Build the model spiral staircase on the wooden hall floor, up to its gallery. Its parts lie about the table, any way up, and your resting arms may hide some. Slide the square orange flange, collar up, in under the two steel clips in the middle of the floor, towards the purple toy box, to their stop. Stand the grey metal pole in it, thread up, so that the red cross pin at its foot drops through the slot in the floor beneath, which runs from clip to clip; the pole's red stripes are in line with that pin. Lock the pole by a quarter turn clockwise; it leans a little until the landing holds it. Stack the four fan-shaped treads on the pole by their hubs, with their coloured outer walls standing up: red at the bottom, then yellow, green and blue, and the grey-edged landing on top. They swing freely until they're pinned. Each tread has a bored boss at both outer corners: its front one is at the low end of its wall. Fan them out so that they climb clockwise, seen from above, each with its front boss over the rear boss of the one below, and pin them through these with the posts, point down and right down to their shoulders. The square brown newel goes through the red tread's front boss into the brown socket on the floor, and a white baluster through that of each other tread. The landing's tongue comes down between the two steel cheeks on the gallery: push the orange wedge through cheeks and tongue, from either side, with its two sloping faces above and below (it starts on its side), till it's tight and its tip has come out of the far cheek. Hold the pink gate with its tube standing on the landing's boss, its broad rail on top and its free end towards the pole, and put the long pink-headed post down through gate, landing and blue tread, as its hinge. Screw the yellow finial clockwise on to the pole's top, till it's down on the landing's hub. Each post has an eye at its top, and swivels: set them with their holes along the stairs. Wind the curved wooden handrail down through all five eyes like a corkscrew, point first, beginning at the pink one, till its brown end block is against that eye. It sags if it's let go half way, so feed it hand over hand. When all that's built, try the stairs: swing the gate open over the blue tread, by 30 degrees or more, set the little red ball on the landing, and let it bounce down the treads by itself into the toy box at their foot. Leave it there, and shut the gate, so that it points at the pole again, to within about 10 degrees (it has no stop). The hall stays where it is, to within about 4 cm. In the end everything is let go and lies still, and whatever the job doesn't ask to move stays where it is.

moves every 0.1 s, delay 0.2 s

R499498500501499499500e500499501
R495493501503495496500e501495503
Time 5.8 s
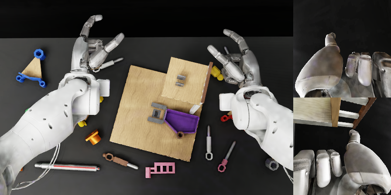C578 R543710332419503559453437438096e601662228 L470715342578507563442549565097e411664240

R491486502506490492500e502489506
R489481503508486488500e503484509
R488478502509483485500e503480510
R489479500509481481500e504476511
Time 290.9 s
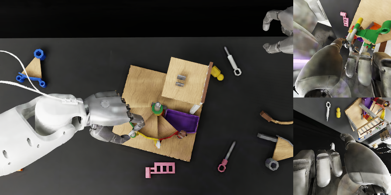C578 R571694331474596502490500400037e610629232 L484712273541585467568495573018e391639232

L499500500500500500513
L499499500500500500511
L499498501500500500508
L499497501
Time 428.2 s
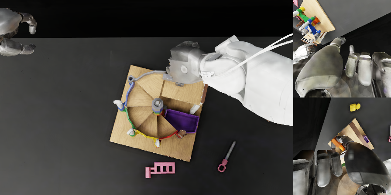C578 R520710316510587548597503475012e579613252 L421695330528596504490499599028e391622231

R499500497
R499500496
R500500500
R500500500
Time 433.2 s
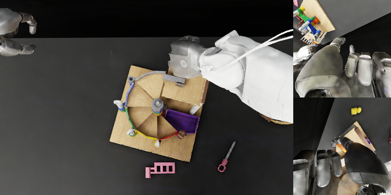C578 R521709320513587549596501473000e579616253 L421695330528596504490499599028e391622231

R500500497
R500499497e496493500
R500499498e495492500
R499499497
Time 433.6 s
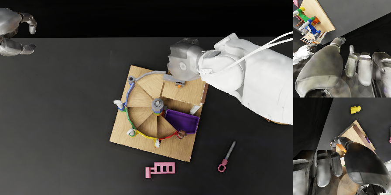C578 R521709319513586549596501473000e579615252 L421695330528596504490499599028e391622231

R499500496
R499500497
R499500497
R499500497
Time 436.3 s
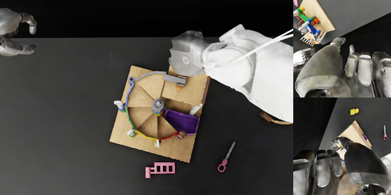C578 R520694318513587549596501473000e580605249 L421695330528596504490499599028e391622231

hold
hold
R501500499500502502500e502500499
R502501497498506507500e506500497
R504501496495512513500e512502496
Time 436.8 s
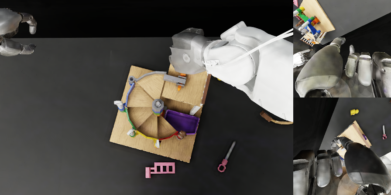C578 R520693318512587548596502472000e582604248 L421695330528596504490499599028e391622231

R506501496493518519500e517503493
R510501497493523522500e520504491
R516500499492527523500e522505489
R523501501491531524500e523505488
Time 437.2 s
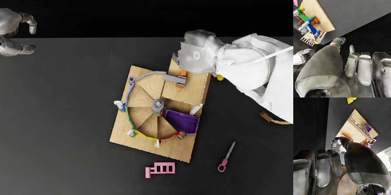C578 R522693316499592539582523447000e588605245 L421695330528596504490499599028e391622231

R529502502491533523500e523505487
R533504502492533521500e521506487
R535507501492531518500e519506487
R533508499492527514500e516505489
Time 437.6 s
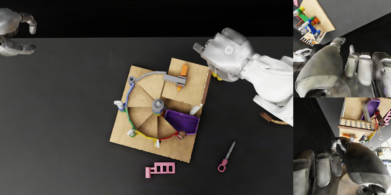C578 R534694317482593531535535413000e597607241 L421695330528596504490499599028e391622231

R526507498494521509500e511503491
R516505499497512505500e506502495
R506502500499504502500e503501498
hold
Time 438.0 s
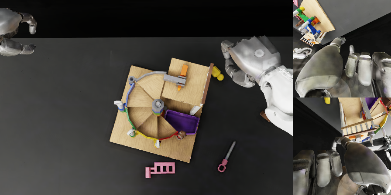C578 R544697317477593529502530405000e602609237 L421695330528596504490499599028e391622231

hold
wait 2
R501503501499502501500e499501501
R504511504497506502500e495505506
R506523508495511503500e489509512
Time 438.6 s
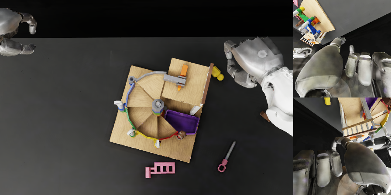C578 R545698317477593528498528404000e601611238 L421695330528596504490499599028e391622231

R508534509493516504500e484514517
R510542508492519505500e480519520
R510548507492522504500e477524520
R510551504492524504500e474527520
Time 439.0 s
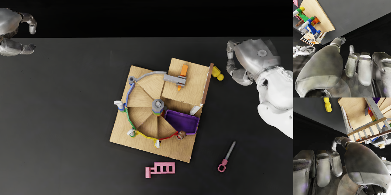C578 R550714322477594524470517406000e594617244 L421695330528596504490499599028e391622231

R509552499492524504500e473529517
R507550495492523502500e474530514
R504545491493520502500e476528510
R502538489495517502500e479524507
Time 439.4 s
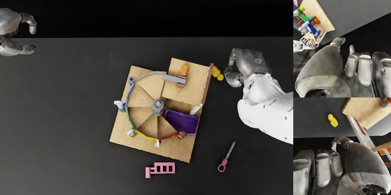C578 R554733323480596521440506420000e585627251 L421695330528596504490499599028e391622231

R501529491496513501500e484519504
R500517494498507500500e490511502
R500506497e496504501
R500501500
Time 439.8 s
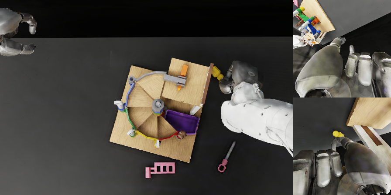C578 R555745319483597519426500433000e578635253 L421695330528596504490499599028e391622231

hold
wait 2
R500500500500500500536
R500500500500500500536
R500500500500500500520
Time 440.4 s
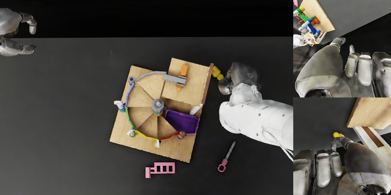C578 R555745319483597520426500433014e578636253 L421695330528596504490499599028e391622231

hold
hold
hold
hold
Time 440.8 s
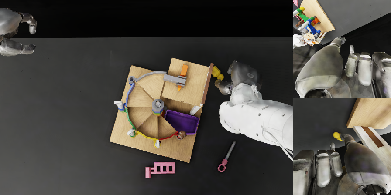C578 R555746319483597520425500433034e578636253 L421695330528596504490499599028e391622231

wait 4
R499501500
R499503500
R499503500
R499503501
R499503501e491499503
R499503500499501500500e489499503
R497502502
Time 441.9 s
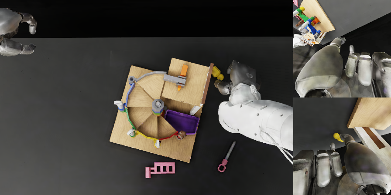C578 R555747319483597519425500434034e576637254 L421695330528596504490499599028e391622231

R499503501
R500502500
R499502501
R499503501
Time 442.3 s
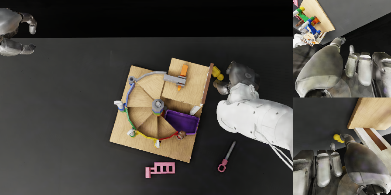C578 R554748320483597519425500434034e574638254 L421695330528596504490499599028e391622231

R499504500
R498504500e491500502
R498503500e491499503
R498501502
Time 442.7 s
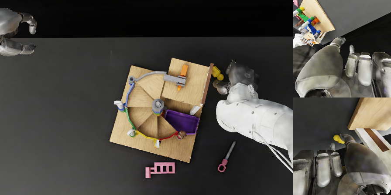C578 R554750319483597518424499435034e573639254 L421695330528596504490499599028e391622231

R500502502
R499504501
R498504500
R498502500
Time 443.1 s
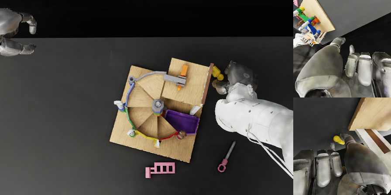C578 R554751320483597519425500434034e571639255 L421695330528596504490499599028e391622231

R499502501
R499503501
R499504500
R499502500
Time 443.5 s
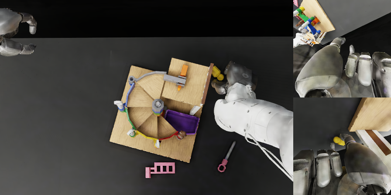C578 R553752321483597519425500434034e570641255 L421695330528596504490499599028e391622231

R499502500e494500501
R499503501e493501501
R498502502
hold
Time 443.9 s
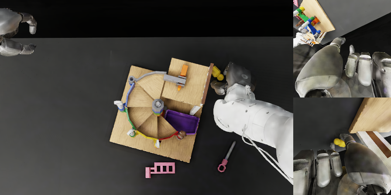C578 R553753321483597519425500434034e569642255 L421695330528596504490499599028e391622231

R500501500
hold
hold
hold
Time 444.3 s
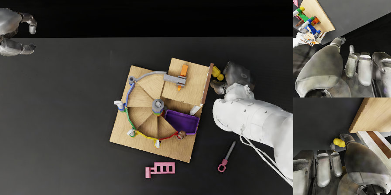C578 R553754321483597519425500434034e568642255 L421695330528596504490499599028e391622231

hold
R499500500499500501465
R499500500499500501465
R501500500500500500484
R501500500500500500484
R500500500500500500484
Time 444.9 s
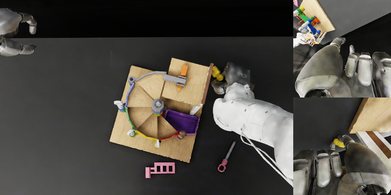C578 R553754321482597518425498434020e569640255 L421695330528596504490499599028e391622231

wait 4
R500493500
R500486500
R501469502
R501454501
R502458503
R502468503
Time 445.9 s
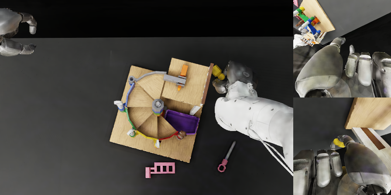C578 R552742320482597517425498434020e571632255 L421695330528596504490499599028e391622231

R501484502
R500495502e495495501
Re495498501
hold
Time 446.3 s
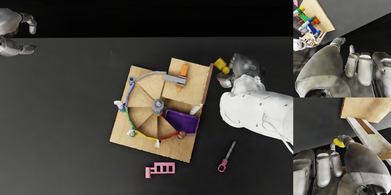C578 R553734321482597518425498434020e572623255 L421695330528596504490499599028e391622231

hold
hold
R506491500
R512483500
R520473502
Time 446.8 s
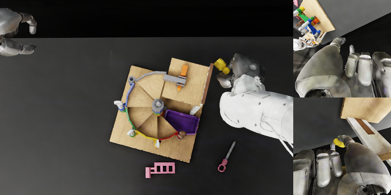C578 R554732320482597518425498434020e573620255 L421695330528596504490499599028e391622231

R524466501
R526461502
R527460502
R527461502
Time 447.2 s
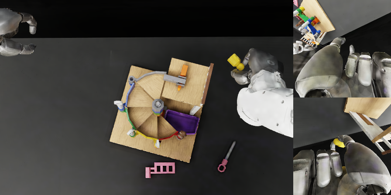C578 R563719321482597518425498434020e579609251 L421695330528596504490499599028e391622231

R526463502e510471484
R520471501e506477487
R514477501
R508488500
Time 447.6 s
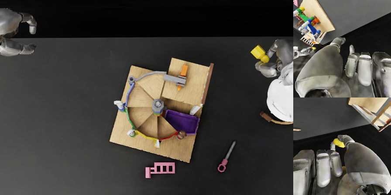C578 R574704321482597518425499434020e584598245 L421695330528596504490499599028e391622231

R502497501
hold
hold
hold
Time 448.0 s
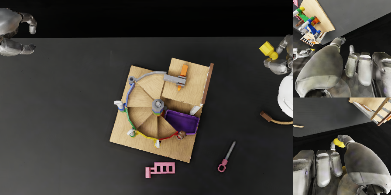C578 R576701321482597518425499434020e585595243 L421695330528596504490499599028e391622231

R499499499500501501490e500500500
R497498499500504503490e501499499
R496497500500508505490e502499498
R494496499500511508490e503499498
R492495498499514511490e504498497
R490494496498517512490e505498496
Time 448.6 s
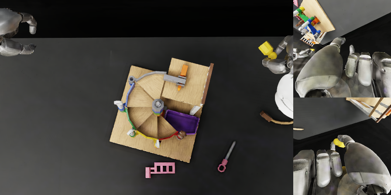C578 R574700321475595521417490445020e586595242 L421695330528596504490499599028e391622231

R488494494498519514490e505498495
R486494492496520516490e506497495
R483493490495521517490e506497495
R480493488494521518490e506497494
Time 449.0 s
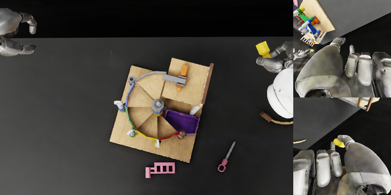C578 R569698318463589525410471469020e588594240 L421695330528596504490499599028e391622231

R477493486492521518490e506498494
R474492484490520519490e507498494
R472490483489519519490e507497494
R471489482489518518490e506497494
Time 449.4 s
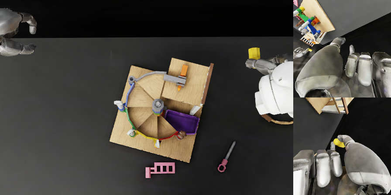C578 R559695312447580529417444503020e591593238 L421695330528596504490499599028e391622231

R470488481489516518490e506497494
R470486481488515517490e506498494
R471485482488513516490e505498495
R473486483489510514490e505498495
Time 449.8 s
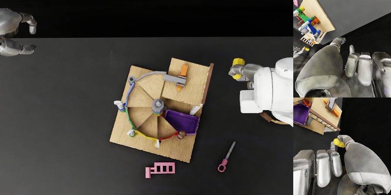C578 R545689303433567531443426536020e593592235 L421695330528596504490499599028e391622231

R477487486491508512490e504499496
R481488488493507510490e503499496
R486491491494505507490e502499497
R492495495496502504490e501500499
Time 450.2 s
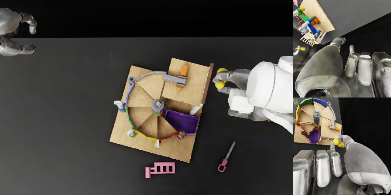C578 R536684297426559532460423550020e595591233 L421695330528596504490499599028e391622231

R498498498e501500499
hold
hold
hold
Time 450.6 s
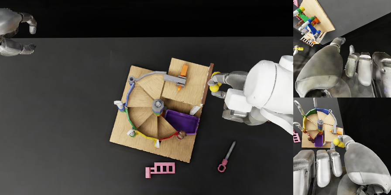C578 R534683296425558531464424554020e595592234 L421695330528596504490499599028e391622231

hold
R497501500499501501490e501502501
R489505498497503504490e501509505
R479510495493504508490e503517510
R471513493490506512490e504526513
R467514491486508514490e505533514
R465514490483510516490e505539513
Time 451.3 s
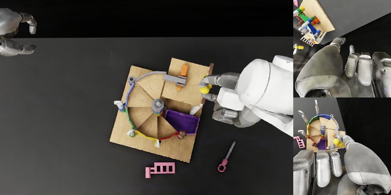C578 R523687294419550531480427565020e597601237 L421695330528596504490499599028e391622231

R465513489481512518490e506544511
R468511491480514519490e507547507
R473510493478515519490e507548503
R480508496477514518490e506548499
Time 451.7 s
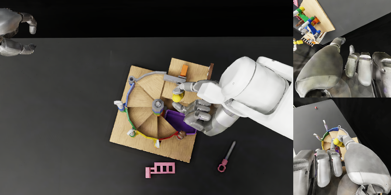C578 R510691291413536534509444582020e599616241 L421695330528596504490499599028e391622231

R487507499478514517490e506545495
R493507500479514516490e506540491
R498506502481513513490e505534490
R502506503485510511490e504528490
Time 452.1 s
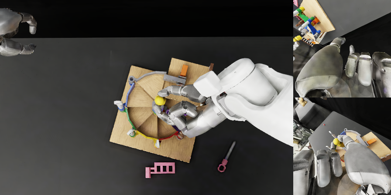C578 R503694290414525544541484590020e602636239 L421695330528596504490499599028e391622231

R503505503489508508490e503520491
R502503501493505504490e502511495
R501502500e501504498
hold
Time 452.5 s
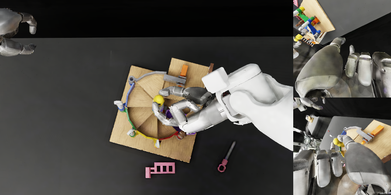C578 R503695291416522549551500586020e603644236 L421695330528596504490499599028e391622231

hold
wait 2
R500502500500500501490
R500503500501500502490
R499503499
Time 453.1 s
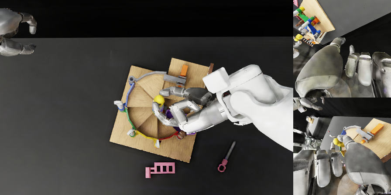C578 R504696291416522550551501586020e603645236 L421695330528596504490499599028e391622231

R499502499
R499502500500500501490
R500503500e498494504
R500504500500500501490e498493505
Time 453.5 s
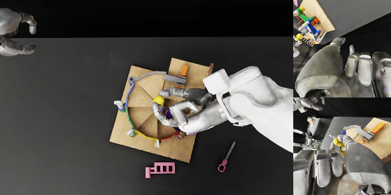C578 R503697291416520550551501586020e603645236 L421695330528596504490499599028e391622231

R499501501
R499502500
R500502500
R500503500
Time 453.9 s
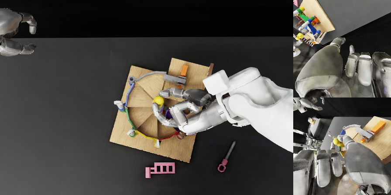C578 R503698291416520550551502586020e602644237 L421695330528596504490499599028e391622231

R500504500
R499504499
R499502499
R500502500
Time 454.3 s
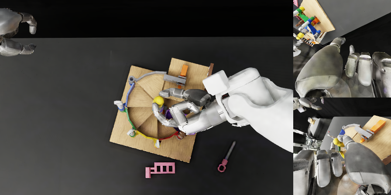C578 R503699291416520550551502586020e602645237 L421695330528596504490499599028e391622231

R500504500
R500505500e500512496
R500500500
R500500500
